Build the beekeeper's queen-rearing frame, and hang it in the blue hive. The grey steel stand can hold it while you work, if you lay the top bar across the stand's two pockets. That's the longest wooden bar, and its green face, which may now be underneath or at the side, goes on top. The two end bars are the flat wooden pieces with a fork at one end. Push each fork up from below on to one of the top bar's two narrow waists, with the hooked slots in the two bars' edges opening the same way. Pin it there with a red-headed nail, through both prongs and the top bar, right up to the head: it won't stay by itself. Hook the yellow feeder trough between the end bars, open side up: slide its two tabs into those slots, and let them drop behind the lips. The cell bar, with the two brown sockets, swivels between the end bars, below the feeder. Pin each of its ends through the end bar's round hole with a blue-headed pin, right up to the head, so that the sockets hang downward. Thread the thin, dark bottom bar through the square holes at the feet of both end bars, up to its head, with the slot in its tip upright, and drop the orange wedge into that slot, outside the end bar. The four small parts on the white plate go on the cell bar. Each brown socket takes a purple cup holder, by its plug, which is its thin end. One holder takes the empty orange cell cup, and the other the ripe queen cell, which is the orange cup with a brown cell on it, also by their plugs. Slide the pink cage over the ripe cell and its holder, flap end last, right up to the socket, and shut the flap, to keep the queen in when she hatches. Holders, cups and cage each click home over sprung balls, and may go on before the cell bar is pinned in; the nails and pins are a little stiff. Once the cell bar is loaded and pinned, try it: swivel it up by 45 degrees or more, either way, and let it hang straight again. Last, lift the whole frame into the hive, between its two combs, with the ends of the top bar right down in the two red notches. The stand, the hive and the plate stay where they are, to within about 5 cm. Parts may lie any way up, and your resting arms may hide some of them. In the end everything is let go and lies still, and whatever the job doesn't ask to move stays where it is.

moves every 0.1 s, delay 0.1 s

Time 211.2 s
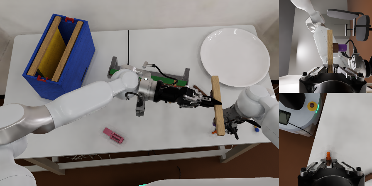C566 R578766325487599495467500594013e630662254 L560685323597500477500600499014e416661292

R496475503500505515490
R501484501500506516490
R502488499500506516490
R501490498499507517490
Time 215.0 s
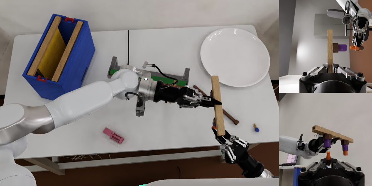C566 R557703312433467566570501572013e614680187 L560685323597500477500600499014e416661292

R498494500e475516489
R502495502
hold
hold
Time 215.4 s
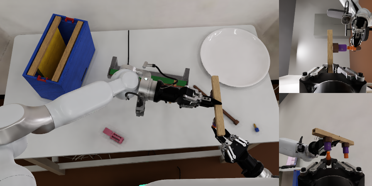C566 R556701312433465566570501572013e608683184 L560685323597500477500600499014e416661292

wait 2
R498499500499500498490
R497499500497500497490
R498498500e490503492
Re489506495
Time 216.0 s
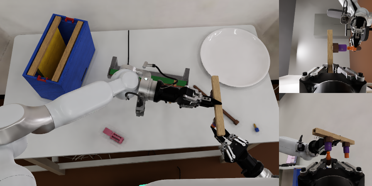C566 R555701312432468566570501572013e608683183 L560685323597500477500600499014e416661292

R502498501
hold
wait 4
R500497500e481510494
R500496500e476513493
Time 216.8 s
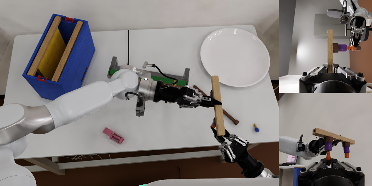C566 R555701312432469566569501572013e605684182 L560685323597500477500600499014e416661292

R502494501
R501495501
R500497500e490504497
R501498500e491504497
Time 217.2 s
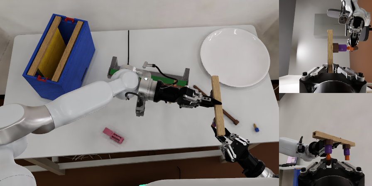C566 R555699312432468566570500572013e600687180 L560685323597500477500600499014e416661292

R501498500
R500498500
R500498500
R500498500
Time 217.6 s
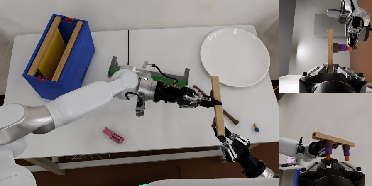C566 R556699312432468566570501572013e598688180 L560685323597500477500600499014e416661292

R500498500
R500498500
R500498500
R500498500
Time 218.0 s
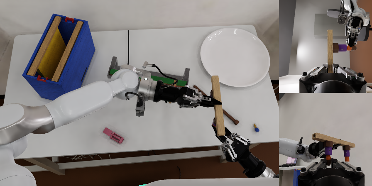C566 R555698312432468566570501572013e598688179 L560684323597500477500600499014e416661292

hold
R500499500
R500499500
R500498500
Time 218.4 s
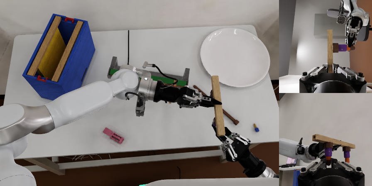C566 R555697312432468566570501572013e598688179 L560685323597500477500600499014e416661292

hold
hold
R500498500
R500498500
R500500500
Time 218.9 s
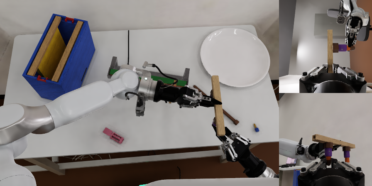C566 R556697312432469567570501572013e598687179 L560684323597500477500600499014e416661292

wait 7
R500500500500500500516
R500500500500500500516
R500500500500500500513
L500498500
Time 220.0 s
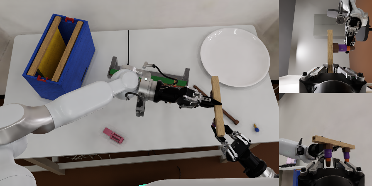C566 R556697312432468566570500572026e598687179 L560685322597500477500600499014e416661292

L500498500
L500498500
L500498500
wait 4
R509504490 L495498502501498500490
R519509481 L490496504501497500490
R525506475499501499518e491493484 L488496504500497500490e488484500
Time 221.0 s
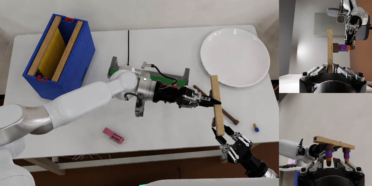C566 R557697310432467566569500572028e598686178 L558684323598500479500600499014e414661291

R524498473499501499518e489491480 L491496504500497500490e490481503
R523493476499501500512 L492499501501498501490
R507497472500498495500 L490499502500497501490
R493499467502494489500 L488498503500496500490
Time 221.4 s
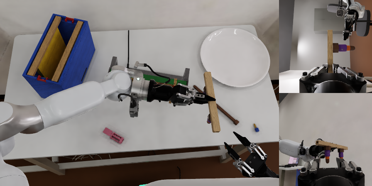C566 R566696298430470565569498573045e597681171 L554682325599500485500600499014e410655291

R480506473503492486500 L488497503500497500490e489485499
R473513483503492485500e495498495 L490497502500497500490e491482501
R477510490502494490500e492503498 L493499501
R478507492503495491500 L492499501500498501490
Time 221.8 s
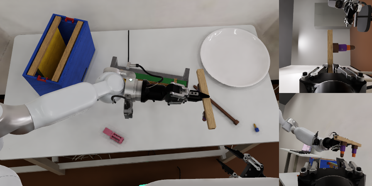C566 R558699290420481556559484579045e597678168 L550681327599499489501600500014e406651289

R472511490503494488500 L491498503500497501490
R477508492502495490500 L492498503
R476508490503494490500 L492498502500498500490e494489499
R472512489504493487500 L490497503500497500490e493487499
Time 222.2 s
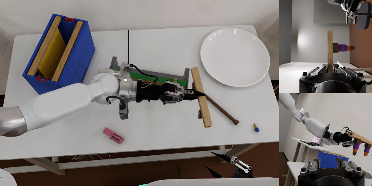C566 R548704286413492548549472583045e596678167 L546680328600500493500600500014e402649288

R478508492503495491500 L492500502
R477508493504495491500 L492498502500498500490
R472513492505493486500 L490497503500496500490
R471510494508492485500 L487497505500496500490
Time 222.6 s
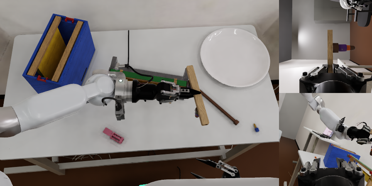C566 R538709281408505540534460585045e594679167 L543679329600500497500600500014e400646286

R474508497510492486500 L487497503500497501490
R478507501511492487500e502508509 L488496504500496500490e490490494
R481506503512492488500e505508511 L488496505500496500490e490490494
R483507503512491487500 L488497503500497501490
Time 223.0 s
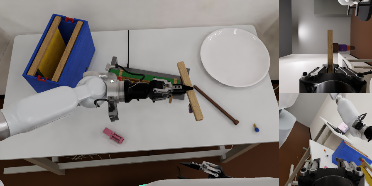C566 R528714279407520530514443581045e592682169 L537677332600499503501600500014e395644283

R484506505512492488500 L487497504500496501490
R484505506513492488500 L487497504500496500490
R484506505513492488500e503508511 L488497503500496500490
R483505505513492488500e513503512 L488496504500496500490
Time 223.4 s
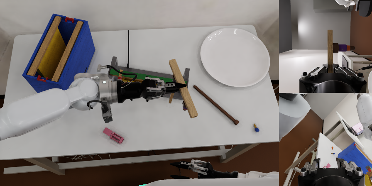C566 R522718281408532524493429570045e593686173 L532675334600500509500600500014e391642279

R484507503513491488500 L488496504500496500490
R484507504513491488500 L488496505500496501490
R485509502513490488500 L488496504500496501490
R490502502508494494500e530489515 L493497502
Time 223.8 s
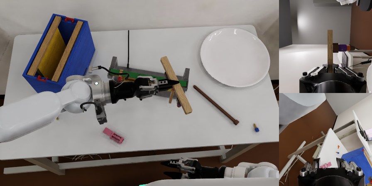C566 R516722283413544521473420553045e599686179 L527674335599500515500600499014e388640275

R493505500507494494500 L494499502500499500490
R494508502509494492500 L493498503500498500490
R491503504508495495500e514498513 L492497503
R494501502505497498500e520492513 L496498501
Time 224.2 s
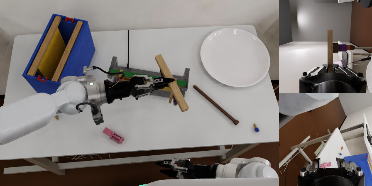C566 R513724284415549520461417541045e606685184 L524673337598500518500600499014e386639273

R497504501504497497500 L497499501500499500490
R496505501505496495500 L495499502500498500490
R494503503506496496500e516495515 L494499502
R493503504506496496500e521491517 L495499502500498500490
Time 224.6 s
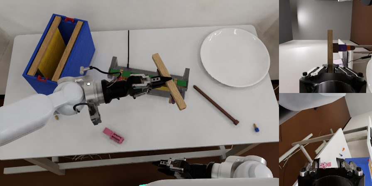C566 R511726284417552520456417533045e610683188 L522672337598500520501600500014e384639271

R497506501505495495500 L496498502
R497501501503497498500 L498499500
Re506496504
Re506495502
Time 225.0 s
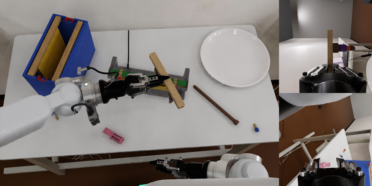C566 R509727285418554519451417526045e615682192 L520671338598499522501600500014e383639270

hold
hold
hold
R496505503507497496500 L495499502500498501490
R491510506513493492500 L489498504500496501490
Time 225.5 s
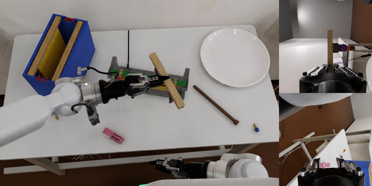C566 R510728285419555519449417524045e616681194 L520672338598500522500600499014e383638270

R485508506514491492500e509503523 L487496506500495500490
R485507507514491492500e516498529 L488496505500496500490
R489511505514489489500 L488495504500496500490
R488510506514490490500 L487495506500496500490
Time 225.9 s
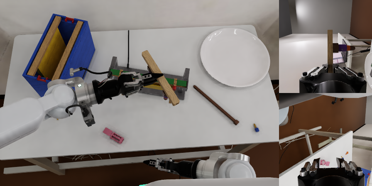C566 R505733288425563522435424497045e618683202 L514670340596500529500600499014e380637265

R486507508514490492500e509501530 L488495505500496500490
R485506508514490492500e513498535 L488495505500496500490
R490508511514489490500 L488495505500496500490
R488505512514489491500 L487495506500496500490
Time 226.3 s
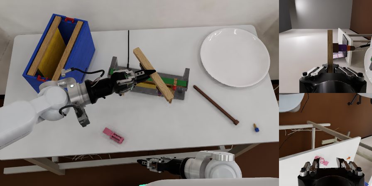C566 R500736291429566525429434475045e620684212 L510668342594501534500600499014e378636261

R487503515514489492500e504501537 L487495505500496499490
R486502515513489493500e507497542 L488496505500495499490
R491503518514488492500 L488496505500495500490
R490502519514488492500 L488496504500496500490
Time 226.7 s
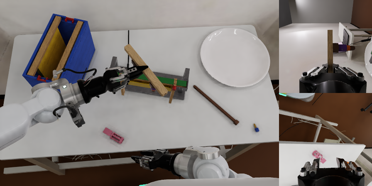C566 R495737297433569528429449452045e620685225 L504667344592500540500600499014e376635257

R489502518514489492500e500497539 L487495505500496500490
R486501518514489493500e501493542 L487495506500496500490e495502488
R490502518514488491500 L488495506500496500490e495503488
R490502519514488491500 L488496505500496500490
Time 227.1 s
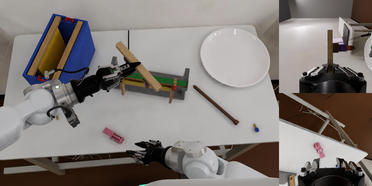C566 R491738303436570531434469432045e619684239 L499665346589500545500600499014e374634253

R487501518514488493500e496491539 L488496504500496500490
R487502518513489492500e497487542 L487496505500496500490
R489508519509489488500 L487496505500496500490
R485511520505490485500 L487496506500495500490
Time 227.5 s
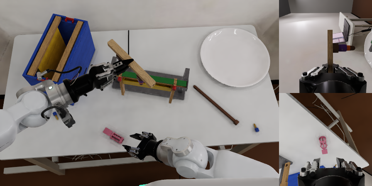C566 R486740310439572534444491418045e616681254 L494663348587501550500600499014e372634248

R482512517499494485500 L488496505500495500490
R481512513494497485500 L488495504500496499490
R490505512498498490500 L493497503
R491503513498498491500e474470547 L493497504500498500490
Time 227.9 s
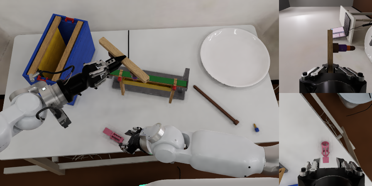C566 R480746315454584527449500414045e603673280 L488662350584500555500600499014e371633245

R493511505494499489500e469468547 L492497504500497500490
R491507512497499489500 L492496504501497500490
R492502508499499495500 L496498501
R493504504498499496500e481480521 L496498502
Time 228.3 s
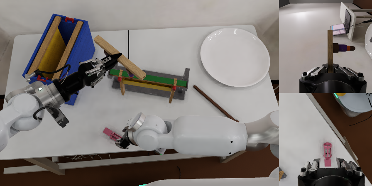C566 R479750316464591521449500414045e593665293 L486661351582500557500600499014e371632243

R497507503497500494500e479477522 L496498502500499500490
R496504508498499494500 L495498503
R494504505498499495500 L495499503500498500490
R495506503497500495500e477482517 L495499502
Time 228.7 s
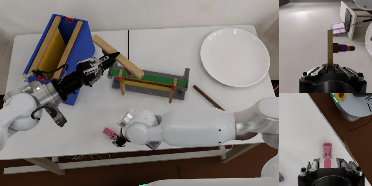C566 R477752317471594517449500414045e586658300 L485660351581500558500600499014e370632242

R495506503497500494500e475478518 L496499502500498500490
R497502506500499496500 L497499501
R498500504
Re497492504
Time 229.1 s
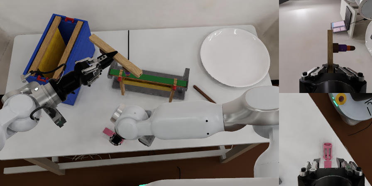C566 R476754318477596514449500414045e579653304 L483660352580500560500600499014e370632241

Re497493503
hold
hold
hold
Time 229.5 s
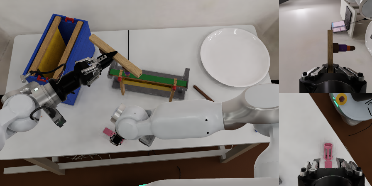C566 R476754318477596514450500414045e578652305 L483660352580500560500600499014e370632241

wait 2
R499509500
R497518501499500500500
R498522500e484493506
R498520500e483487509
R500513503
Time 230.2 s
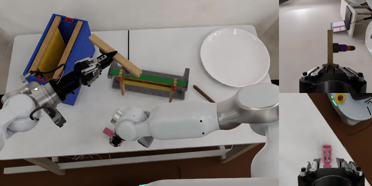C566 R475761318476596513449499414045e575652306 L483660352580500560500600499014e370632241

R499510502500499499500
R498509501e487491505
R498509500e486489506
R500504502
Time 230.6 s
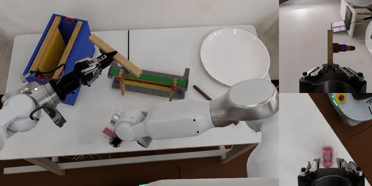C566 R474765318477596513449499414045e571649307 L483660352580500560500600499014e370632241

R499504502
R498506501
R498508501e490496502
R499506499e491494503
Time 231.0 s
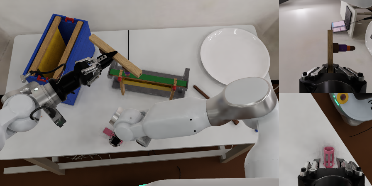C566 R474767319477596513450499414045e568648308 L483660352580500560500600499014e370632241

hold
hold
hold
hold
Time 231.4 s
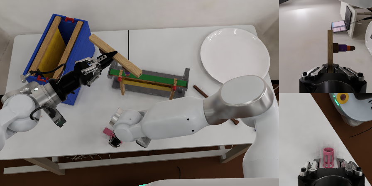C566 R474768319477596513450500413045e566646308 L483660352580500560500600499014e370632241

R500500500499500500460
R500500500500500500460
R500500501500500500467
R500500499500500500476
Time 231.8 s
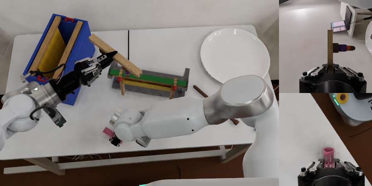C566 R474768319477597513450499414025e567646309 L483660352580500560500600499014e370632241

R500500499500500500476
R500500500500500500476
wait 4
R501484499
R501469499499501500490
R507465495495507502490
R514470490491513503490
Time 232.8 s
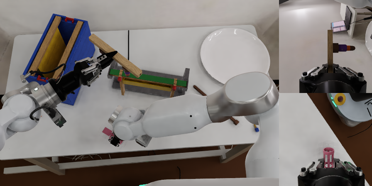C566 R474761317477597510448497415025e569642309 L483660352580500560500600499014e370632241

R520476486489515503490e529482497
R519477487490515504490e529481495
R521478488490515504490
R522479486489515504490
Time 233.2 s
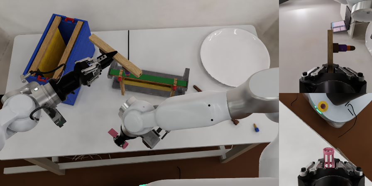C566 R480751310474596500432481429025e580636308 L483660352580500560500600499014e370632241

R520479489489515503490
R517479491489515503490e527485490
R513479497488515503490e522484491
R513480501488514503490
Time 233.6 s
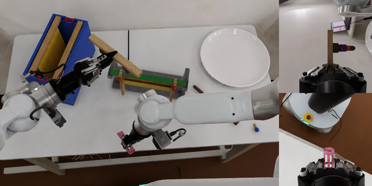C566 R487743304468594488420467449025e591632304 L483660352580500560500600499014e370632241

R510480508488514503490
R507480512487514503490
R504480517487514502490
R503481519487513502490
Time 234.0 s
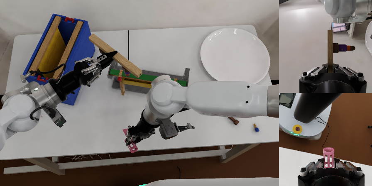C566 R490735305461589476414456474025e597629302 L483660352580500560500600499014e370632241

R501481520487513502490
R502481521486513502490
R502481520486512502490
R502482520487513502490
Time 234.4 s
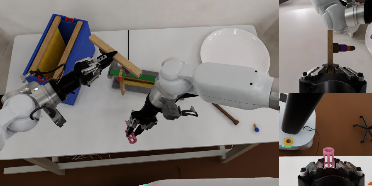C566 R490727311453581465413450500025e598627302 L483660352580500560500600499014e370632241

R501482518487513502490
R502482518486512502490
R502483519486512502490
R502483518487512501490e504512497
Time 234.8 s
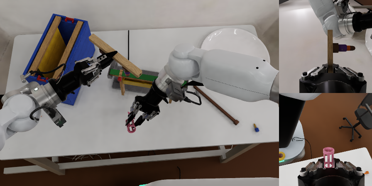C566 R489719317444571458417450526025e598626302 L483660352580500560500600499014e370632241

R502483517487512501490e506516496
R499481517485513503490
R502483517485513503490
R501483517486513502490e506515495
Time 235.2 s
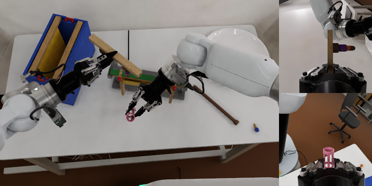C566 R489711323435560454425457550025e599630301 L483660352580500560500600499014e370632241

R502483516486513502490e508518494
R500482516486513504490
R502483516486513503490
R502483516485513502490
